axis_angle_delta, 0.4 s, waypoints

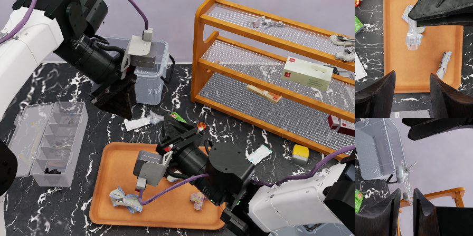R 329 20 206, 72 69 8, 17 -28 94, 15. L 343 93 234, -7 -68 -73, -100 4 7, 39. Camera -115 -3 734, 65 0 -76, 1 -100 0

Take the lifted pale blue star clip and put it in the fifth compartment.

right position: 0.0 0.0 -0.7; rotation: -0.69 0.70 -0.15 1.1; gripper: 1.2
left position: 0.0 0.0 0.1; rotation: -0.11 -0.99 0.04 0.1; gripper: 4.0
